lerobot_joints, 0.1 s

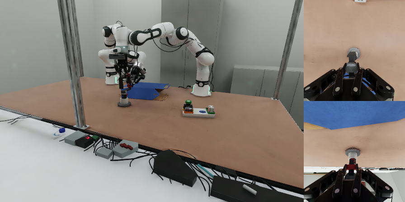R joints 46 29 14 -109 -83 137 -62, 452 21 139, 73 5 -68, -8 100 -1, 37. L joints -62 43 30 -66 -19 105 -39, 558 29 232, 3 0 -100, 9 -100 0, 41. Camera 1665 804 487, -85 -41 -32, -43 90 0
{"right_j1.pos": 45.6, "right_j2.pos": 28.7, "right_j3.pos": 14.1, "right_j4.pos": -109.4, "right_j5.pos": -82.6, "right_j6.pos": 136.8, "right_j7.pos": -62.1, "right_grip.pos": 41, "left_j1.pos": -62.3, "left_j2.pos": 43.3, "left_j3.pos": 29.8, "left_j4.pos": -66.0, "left_j5.pos": -18.8, "left_j6.pos": 105.1, "left_j7.pos": -39.1, "left_grip.pos": 46}

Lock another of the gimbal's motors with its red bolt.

{"right_j1.pos": 45.6, "right_j2.pos": 28.6, "right_j3.pos": 14.1, "right_j4.pos": -109.5, "right_j5.pos": -82.5, "right_j6.pos": 136.8, "right_j7.pos": -62.2, "right_grip.pos": 68, "left_j1.pos": -62.5, "left_j2.pos": 43.0, "left_j3.pos": 29.8, "left_j4.pos": -67.0, "left_j5.pos": -18.8, "left_j6.pos": 105.4, "left_j7.pos": -39.3, "left_grip.pos": 1}
